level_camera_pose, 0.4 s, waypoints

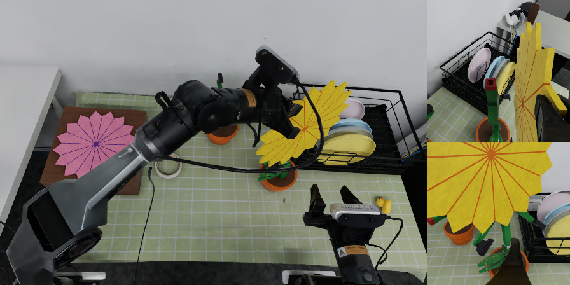R 301 566 194, 1 28 96, 100 1 -1, 58. L 188 426 312, 82 46 33, 45 -19 -87, 6. Camera 893, 7 88 47, 100 -8 0
R575641299501528596600501499058 L547606328582546533545481413006

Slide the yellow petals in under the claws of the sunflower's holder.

L553613335585539535544485411000
